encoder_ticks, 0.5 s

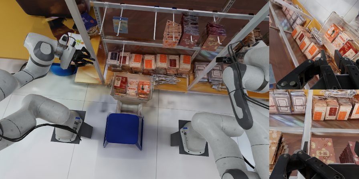R joints -3 -64 -7 -159 -3 126 -10, 348 -498 854, 49 2 -87, -3 100 0, 88. L joints -16 -44 12 -164 -50 125 -19, 330 274 759, 12 -75 -65, -58 48 -66, 23. Camera -159 -25 1583, 37 2 -93, 9 -100 1
2011,1322,1972,234,2019,3477,1938,88,1864,1543,2187,182,1485,3469,1835,23

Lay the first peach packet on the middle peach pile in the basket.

2011,1322,1972,234,2019,3477,1938,88,1582,1880,2251,204,733,3432,2037,23
